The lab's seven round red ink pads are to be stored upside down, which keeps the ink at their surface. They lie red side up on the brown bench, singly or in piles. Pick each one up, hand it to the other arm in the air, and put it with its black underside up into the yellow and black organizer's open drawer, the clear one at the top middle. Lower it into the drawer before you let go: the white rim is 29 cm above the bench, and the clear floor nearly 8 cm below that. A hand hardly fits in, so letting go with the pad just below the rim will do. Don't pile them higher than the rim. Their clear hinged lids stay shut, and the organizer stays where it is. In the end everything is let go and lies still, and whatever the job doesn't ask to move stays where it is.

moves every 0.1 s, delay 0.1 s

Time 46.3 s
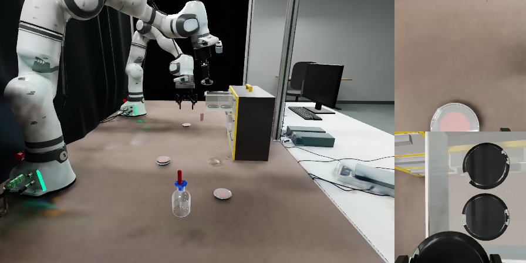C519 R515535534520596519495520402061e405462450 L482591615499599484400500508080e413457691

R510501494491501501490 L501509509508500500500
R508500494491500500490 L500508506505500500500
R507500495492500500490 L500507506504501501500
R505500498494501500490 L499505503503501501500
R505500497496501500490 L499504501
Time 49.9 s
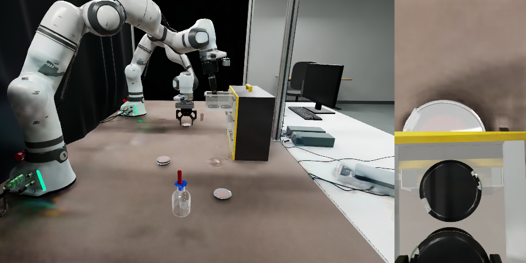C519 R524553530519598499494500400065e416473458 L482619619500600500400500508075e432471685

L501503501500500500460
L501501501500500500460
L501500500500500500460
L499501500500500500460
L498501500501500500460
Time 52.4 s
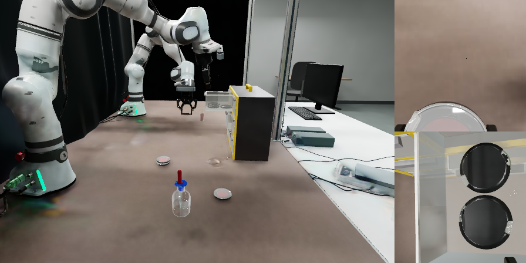C519 R515540534521593530494532405081e404460447 L483595606497592461400500508062e426466704

R482501505518500499500 L500472477480501501490
R481501506518500499500 L499472476480500501490
R480501508519500499500 L501472475480500501490
R481502506519500499500 L500472476481500501490
R482501506518500499500 L501471476481501501490
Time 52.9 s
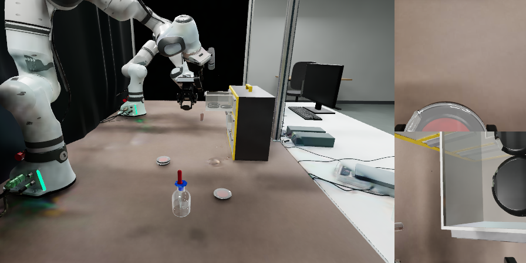C519 R505541538523578558495561421080e395455443 L483581594495572431400501507062e433480724

R482500507518500499500 L501471476481501501490
R482500507519500498500 L502472476480500501490
R483500506519500498500 L502472477480500501490
R483499507519500499500 L501472477480500501490
R483498507519500499500 L502472477481500500490
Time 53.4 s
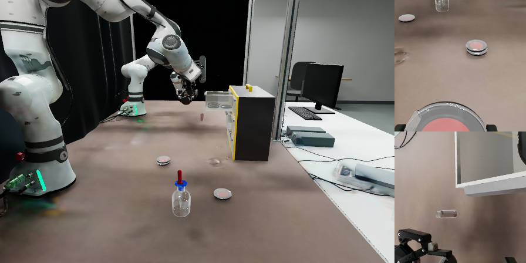C519 R496542541525555580496583444080e390453441 L482566581493543410400500508062e441504736

R482500506519500498500 L503472477481500500490
R482500506518500498500 L503472476481500501490
R485498506517500498500 L504473478482500501490
R487498505515501498500 L503478481485500500490
R491499503512501499500 L502482486488500500490
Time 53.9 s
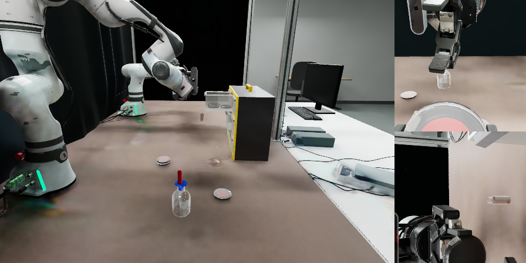C519 R487542545525527593499596472080e389453440 L483553569493511401400500508062e446533737

R492499503511500499500 L503485489491500500490
R493498504510500499500 L503487492494499500490
R494499502509501499500 L503490493495500499490
R495499502507501499500 L502491494496500499490
R497497502505500499500 L503494495e503502495
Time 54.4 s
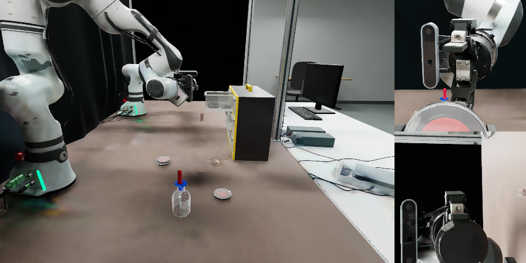C519 R482543547526511596500599489080e391454440 L483546564493498400400501507062e447546733

R497498502504500500500 L502494496e504494496
R496499502504501500500 L502492495499500500490
R498499501 L502495497
R498499501 L502498497
R498497502 L502496497e503492498
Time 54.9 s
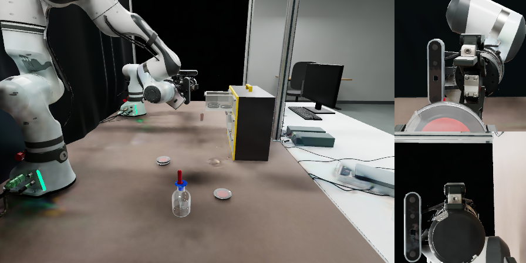C519 R480543547526506596500600494080e392454440 L483544562492495400400500508062e448547731

R498497502 L502496498e503491498
R500498501 L502498499
R502498500 L502499501
R502498500
R502498500
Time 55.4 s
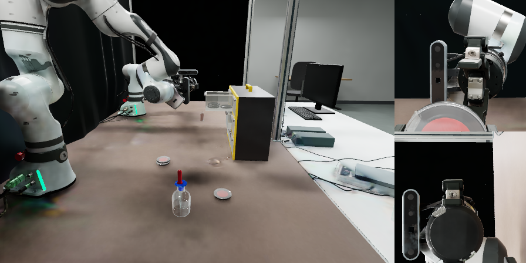C519 R479543548526506596500600494080e392454440 L483543561493495400400501507062e449545731

R502498500
R501498500
hold
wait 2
R505502507 L498499491
R509504514 L496499482
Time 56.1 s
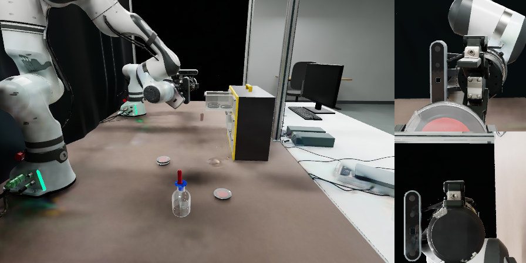C519 R479543548526505596500600494080e392454440 L483543561493495400400501507062e449545731

R510505518 L496499477
R507504517 L497499479
R504501512500500500492 L498499488
R502501509500500500492 L499500494
R502501504500500500460 L500500497
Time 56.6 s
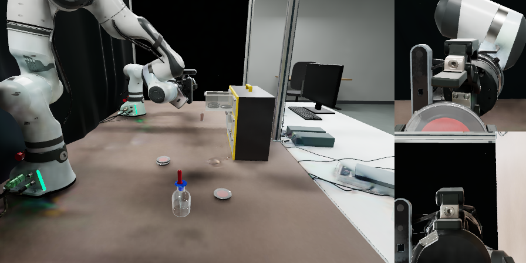C519 R482544555526505596501600495075e398456442 L481543553492495400400501508062e452545723

R501501501500500500460 L501500498
R501500501500500500460
R500500501500500500460
R500500501500500500460 L500500499500499500519
R500500501500500500460 L500500500500499500519
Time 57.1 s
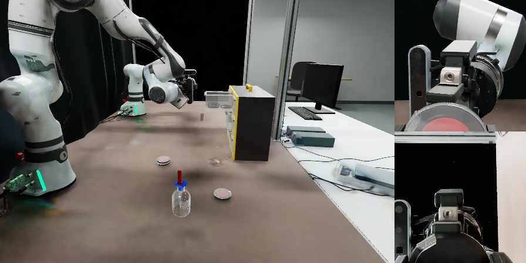C519 R483544556526505596501600495062e399457442 L481543552492495400400501508062e452545723

L500500500500499500519
L500500500500500500513
R503499490499500500490 L501501510
R504497480498500500490 L501501519
R508493476491500501490 L500501525500500502500e490493523
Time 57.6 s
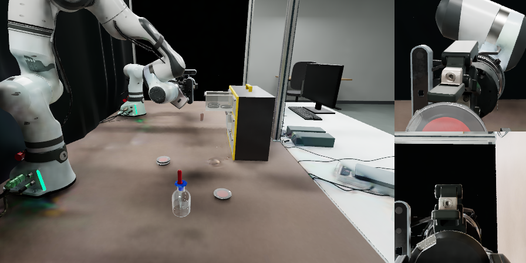C519 R484544554527506596501600494062e398456442 L481543554493495400400501507081e452545724

R510490480485499502490 L498501523500501504500e491491522
R514487489481499502490 L497500514500500510500
R517488492481499502490 L499499508500500516500
R519492494481500502490 L498500507500499518500
R520490495481500502490 L499498509500499517500
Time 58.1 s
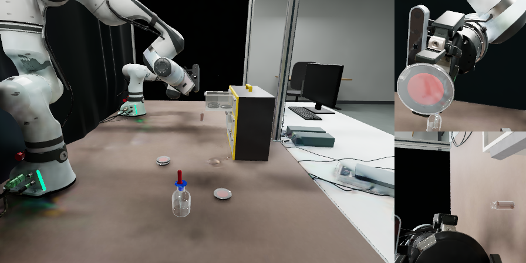C519 R491539545526533591499594466062e389453440 L481543562494494400402482507081e448543732

R519489497481500501490 L498496510500499517500
R519490497481499502490 L498497509500499518500
R521493496481500502490 L498497508500499518500
R524495494480500502490 L497496508500499517500
R524497493481500502490 L498496508499499517500
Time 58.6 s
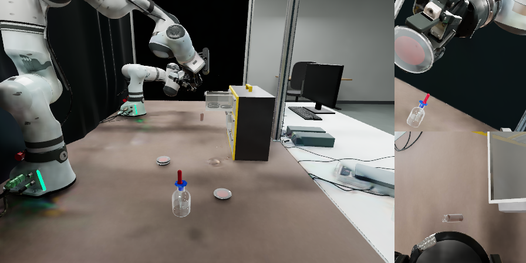C519 R502534543525562575497578437062e391454442 L481541566498492400413451505081e446543735

R523498493481500502490 L497496508499499518500
R524499492481501502490 L497496507500499518500e497494506
R523499492480501502490 L497495507500500517500e498491505
R523500491480500502490 L497494507500500517500
R524500490481501502490 L497495507500499517500
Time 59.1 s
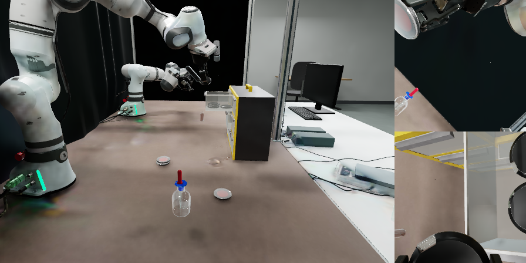C519 R513533539523584550496552414062e400458444 L480538570502491400434425505081e445542738

R525501489481501501490 L496496506501499514500
R523502490480501501490 L495494505500500511500
R523502490480501501490 L498498503500500506500
R522502491483501501490 L499501502
R515501493489501501490 L498502500
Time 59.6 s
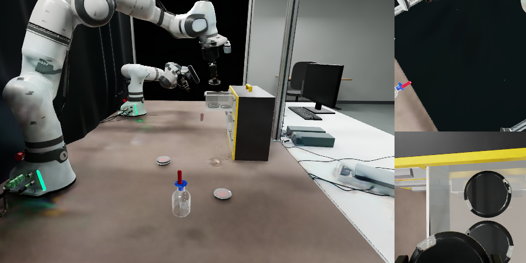C519 R525535534520596519495520402062e413467452 L479536572504491400450414505081e444542739

R512500493491501500490 L498502500
R510499492491501500490
R510500495491501500490
R508501497494500500490
R508500496496500500490
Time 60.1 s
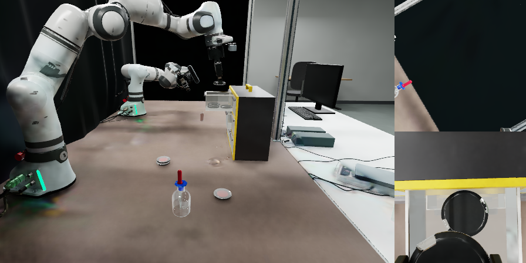C519 R530536532519598504494505400062e420477459 L479536572505492400450413505081e444542739

R507499494497501500490
R507500495497501500490
R505501496
R505500496
R504498496
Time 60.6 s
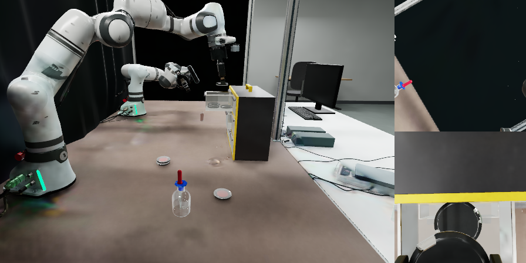C519 R533536530519598500494501400062e423482462 L479536572505492400450413505081e444542739

R502499498
hold
hold
R500499498
hold
hold
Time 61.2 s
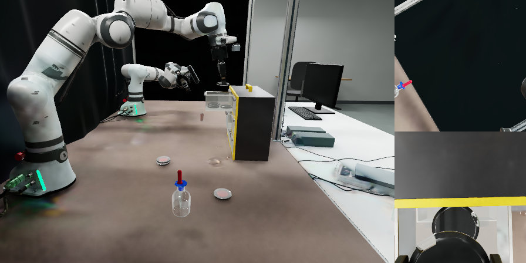C519 R534536530519598500494501400062e424482462 L479536572505492400450413505081e444542740

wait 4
R501511500
R504521500
R506531500
R507532500
R510524500
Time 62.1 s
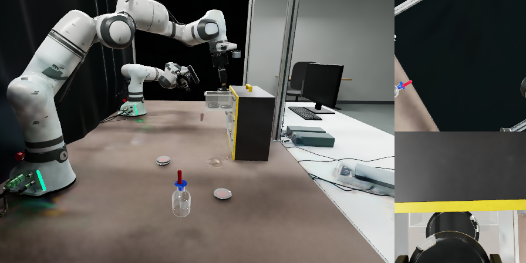C519 R535545529519598499494500400062e424483462 L479536572505492400450413505081e444542740

R513517501
R512509500
R509506500
R504502500499499500514
R502500501499499500508
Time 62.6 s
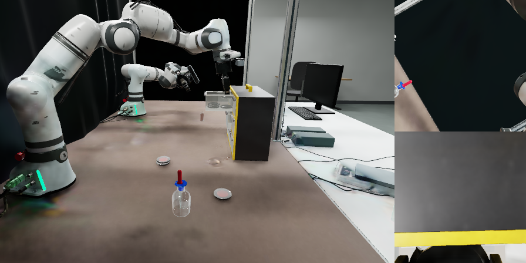C519 R540553529519598499494500400062e427487463 L479536572505492400450413505081e444542740

R501500501500500500508
hold
R497490500
R492479501
R487469498
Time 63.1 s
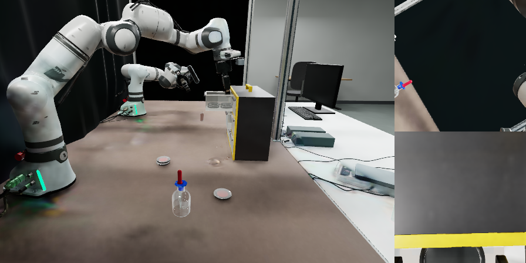C519 R540550529519598499494500400069e427487463 L479536572505492400450413505081e444542740

R486469495
R486480485500503501500
R485489476501505501500
R485496469502508502511
R486498469502509501511
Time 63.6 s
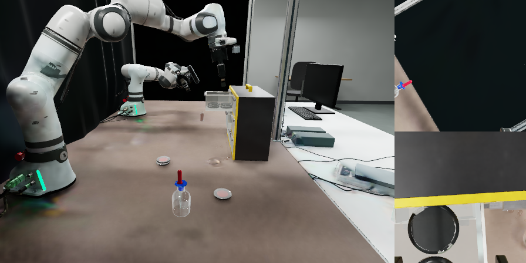C519 R533538522518598498488500401071e420476458 L479536572505492400450413505080e444542740

R488501470501509501508
R488502471502510501500
R488502469502510501500
R488501469502509501500
R488504471501509501500
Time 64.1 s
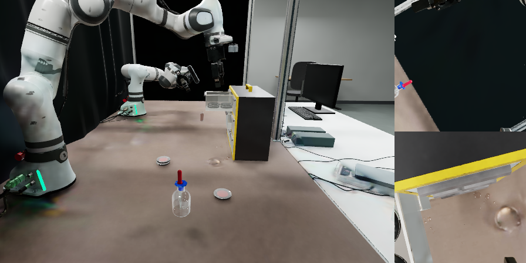C519 R526538505516599497470501405080e411465449 L479536572505492400450413505080e444542740

R489505471502510501500
R491508469502510501500
R492509469502509501500
R494511471501510501500
R495513472502510501500
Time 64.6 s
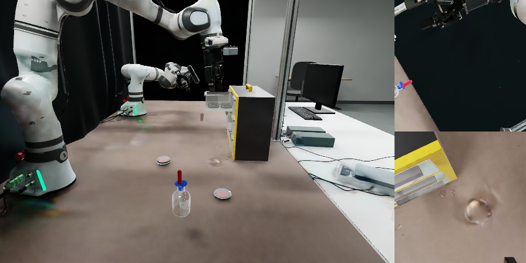C519 R521541488513599496453502412080e404459442 L479536572505492400450413505080e444542740

R496515472502509501500
R496515471502509500500
R497516473501510500500
R498518474501510501500
R500520474502509501500
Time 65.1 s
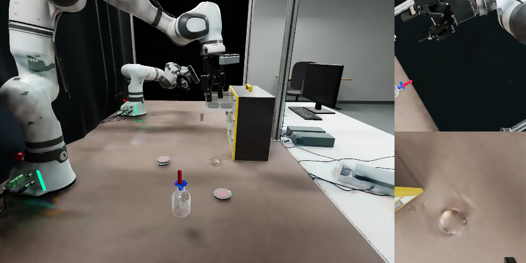C519 R519549472510599495437503422080e401457439 L479536572505492400450413505080e444542740

R501520474502509501500
R501521476502510501500
R502521477501510501500
R504522477501510501500
R503523477502510501500
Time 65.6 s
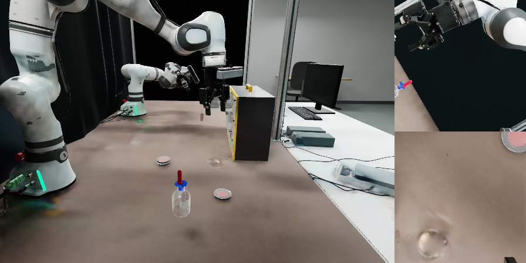C519 R519560458507600496424502435080e402458436 L479536572505492400450413505080e444542740

R503522478502509500500
R503522477501509500500
R503522477501510501500
R504523477502510501500
R505523476502509501500
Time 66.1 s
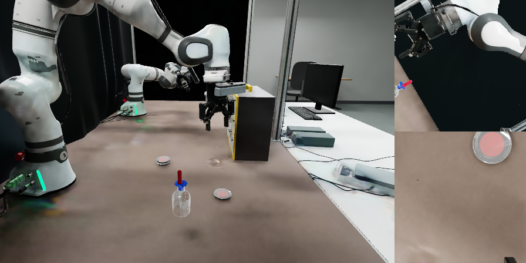C519 R520571445504600497413502450080e406460434 L479536572505492400450413505080e444542740

R504523476502509501500
R504522478501510501500
R504522477501510500500
R504522477501510500500
R503523477502510501500
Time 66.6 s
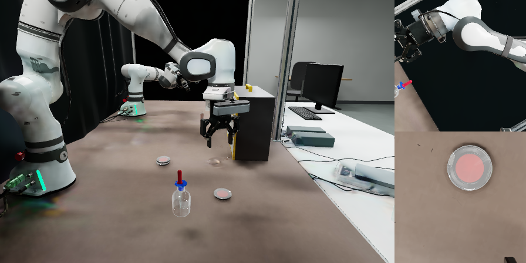C519 R521583432502600498406501467080e412463432 L479536572505492400450413505080e444542740

R504521478502508501500
R505517483501507500500
R504512487501505500500
R502510491501503500500
R503509491501502500500
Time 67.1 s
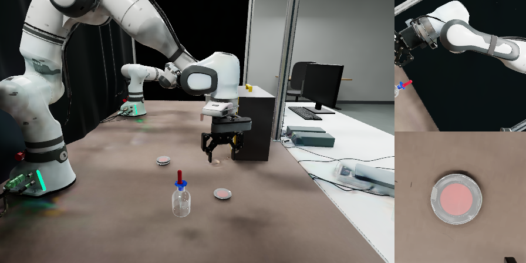C519 R522592422500600499402500480080e418467430 L479536572505492400450413505080e444542740

R502508492
R502506495500501500500
R502504496
R502505496
R503506495
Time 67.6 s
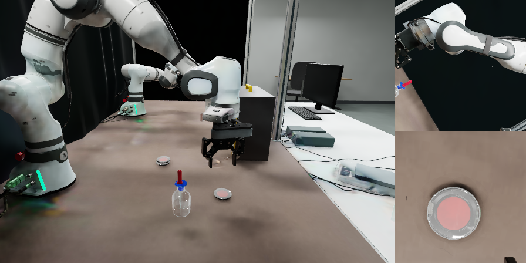C519 R522595419500600499402500482080e419468429 L479536572505492400450413505080e444542740

R502505496
R502504496
R502502498
R502502500
R502501501
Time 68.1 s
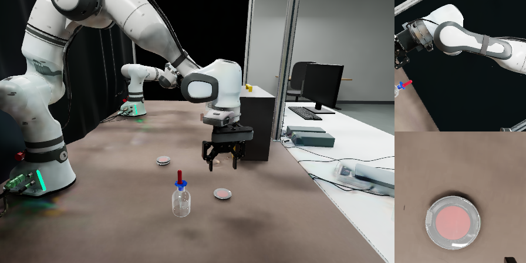C519 R522597417500600499402500482080e420469429 L479536572505492400450413505080e444542740

hold
hold
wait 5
R500510497
R501520495
R501530493
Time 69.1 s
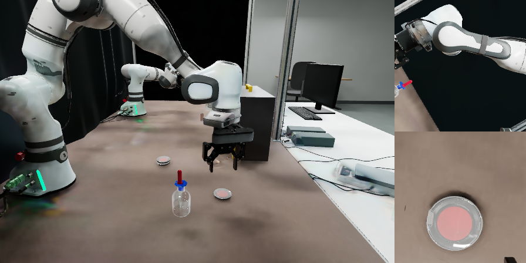C519 R522599416500600500402500482080e422470429 L479536572505492400450413505080e444542740

R502529494
R501516497
R501513498
R501513499
R501518499
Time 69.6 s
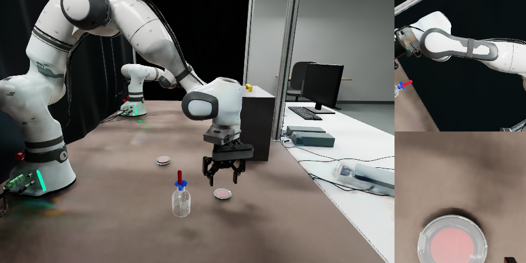C519 R523611414500600500402500482080e427475428 L479536572505492400450413505080e444542740

R501512499
R500506500
R500505500
R500508500
R501509500
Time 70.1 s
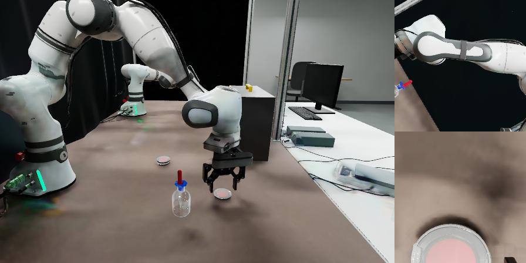C519 R523617414500600500402500482080e429478428 L479536572505492400450413505080e444542740

R501505500
R500504500501501500492
R500506500501501500492
R500505500500500500494
R501503500500499500460
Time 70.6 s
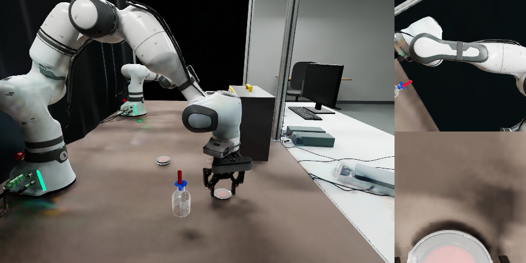C519 R523620414500600500401500483072e431480427 L479536572505492400450413505080e444542740

R500499500500500500460
R500499499500500500460
R499501500500500500460
R499501500500500500460
R499501500500500500460
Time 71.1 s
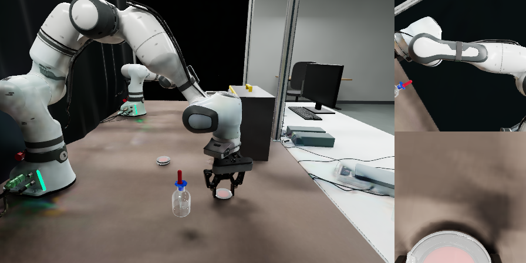C519 R523620414500600501402500482061e431480427 L479536572505492400450413505080e444542739

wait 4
R498490501 L500500498
R498479502 L500499495
R496468508503500499490 L501499492
R495464514505500499490 L502500490501500499500
R491470520509500497490 L502500489
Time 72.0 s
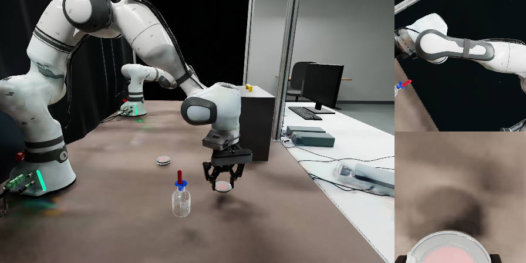C519 R522612416501600503402502483061e427475427 L479536570504492400450414505080e445543738

R491474522512499496490 L501499488
R490476523514499495490 L501499487501499499500
R491476524514499495490 L501499487
R491477527513499495490 L501499487
R490478528513499495490 L502499488501499499500
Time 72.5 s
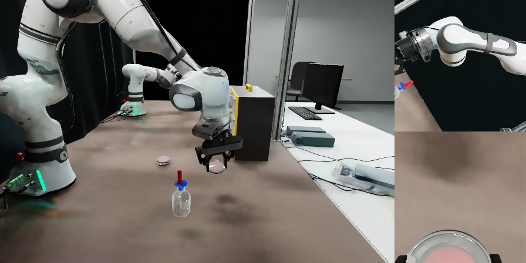C519 R517599428508597524402513483061e417466424 L479536564504493400449414504080e448543732

R490478527513500495490 L503499488
R490478527514500496490 L501499487
R490479528514499496490 L501499487501499500500
R490479528514499495490 L501500488
R490479527513499495490 L501500488501499499500
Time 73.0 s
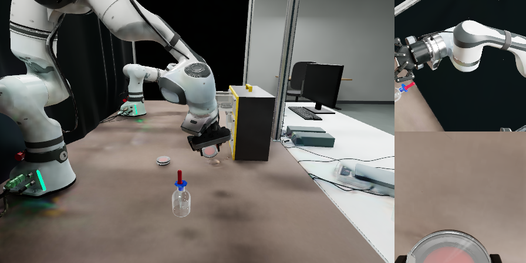C519 R512589443515587547404524487061e408461423 L479536558505495400448415502080e451544726

R489478528513499495490 L502500488
R491477529513499495490 L502500487
R490478528514499495490 L501499487501499500500
R490478527514500495490 L501500487
R490478527513500494490 L501499488501499499500
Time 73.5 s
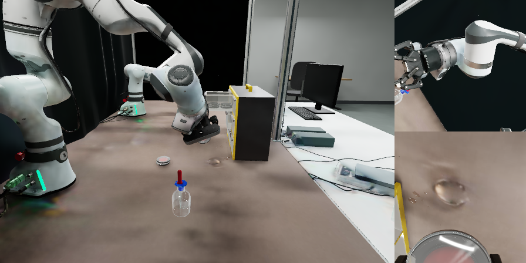C519 R506580457521572566406534493061e401457424 L479537552506496400447415501080e454544720

R490478528513499494490 L502498488
R490477529513499495490 L502499488
R491477526514499495490 L501499487501499499500
R490478526514500495490 L501498487
R490478527514500495490 L501498487
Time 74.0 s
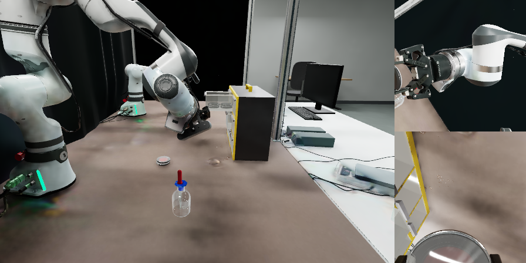C519 R501570472526553581410543501061e397455425 L479537546507497400445416499080e456544714

R490477528513499495490 L502498488501499500500
R491476528513499495490 L502499489e504491490
R491477527513500494490 L500498490501499499500
R490478527513500494490 L500500491
R489478527513500495490 L501500492
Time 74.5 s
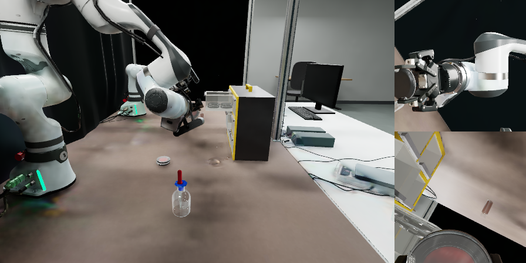C519 R495560486529530591413549511061e394454427 L479536540507498400444417498080e457542708

R491476527513499495490 L502498493
R490477527514499495490 L501498493
R490477527514500495490 L501498494500499499500
R491479527513500495490 L501498494e502491494
R491478528513500494490 L501498495e502491495
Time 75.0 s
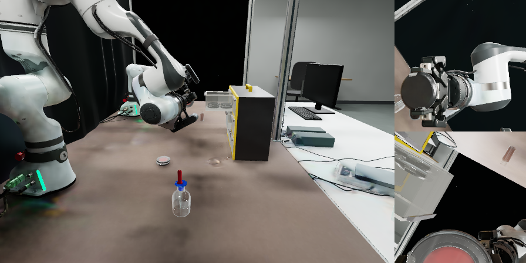C519 R490551499529507595417551521061e394454428 L480537537508498400444417497080e458541705

R491477528514499494490 L500501495
R492480524513500495490 L500499496
R494483520510500496490 L500497497
R495485516507500497490 L500498497
R496486513505500498490 L501498498
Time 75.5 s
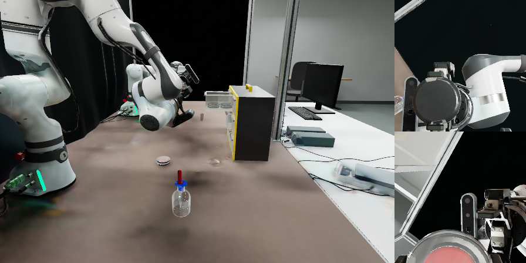C519 R485541513528484595421552532061e398456429 L480537535508498400444417497080e458539703

R497488510504500498490 L500498498
R498489509503500498490 L500498498
R498491507 L500498498
R499492506 L501498498e501492498
R499492505502500499490 L501498498e501492497
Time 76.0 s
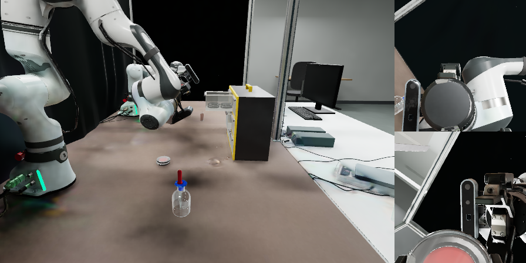C519 R483538517528479594422552534061e398455431 L480536535508498400444417497080e458539703

R499492506 L500500498
R499492506 L500500498
R499492505 L499500498
R499493503
R500495502
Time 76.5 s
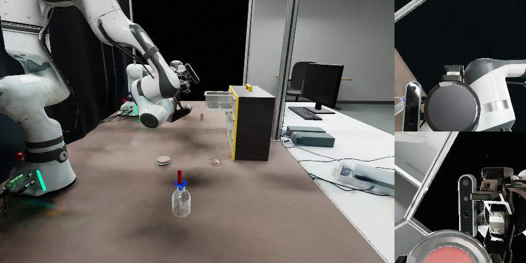C519 R482536520527478594422551535061e397455431 L480536534508498400444417497080e459538702

R501496501
R502496501
R501496501
R501496501
R501497501
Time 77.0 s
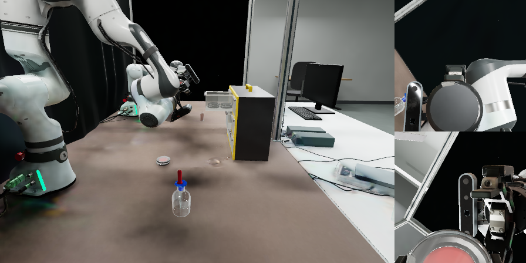C519 R482536520528478594422551535061e397455432 L480536534508498400444417497080e459538702

R501498500
hold
hold
hold
R499500509 L500497492
R498500517 L501494484
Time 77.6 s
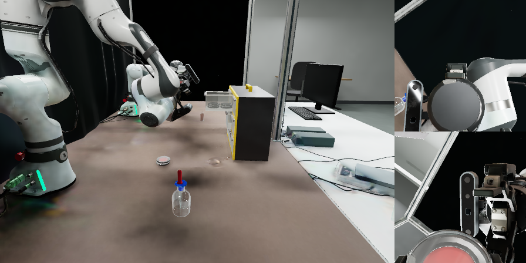C519 R482535520527477593422552535061e397455432 L480536534508498400444417497080e459537701

R498501522 L502494479
R500502519 L503496481
R501501512 L502500489501500500492e501493488
R501501509 L502500493501500500492e500493493
R500501504 L501500497501500500460
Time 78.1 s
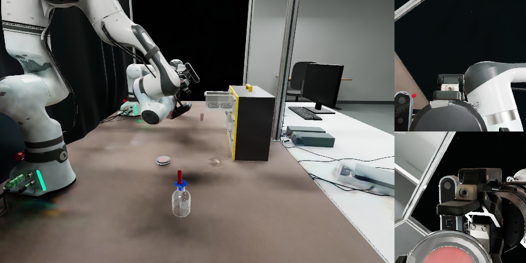C519 R481535528527477593422551535061e398455434 L480535526508498400443418497079e459535693

R501502502 L500500498500500500460
L499501500500500500460
L500501501500500500460
R500500500500500499519 L500500501500500500460
R500500500500500499519 L500500501500500500460
